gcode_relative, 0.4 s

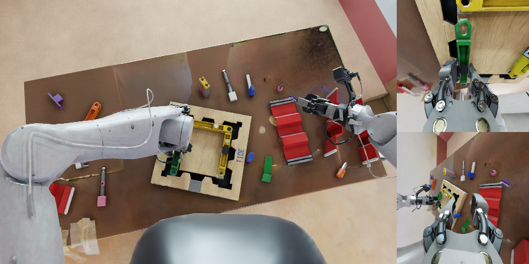R 545 -291 170, 50 69 -52, 25 -69 -68, 37. L 402 91 64, 1 0 -100, -16 -99 0, 23. Camera 190 16 1005, 28 1 -96, 4 -100 0

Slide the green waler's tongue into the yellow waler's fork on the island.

T1 G91 G1 X0.0 Y0.0 Z0.0 A0.0 B0.0 C0.0 S37.9
T2 G91 G1 X0.0 Y-0.4 Z-12.0 A0.0 B0.0 C0.0 S19.5
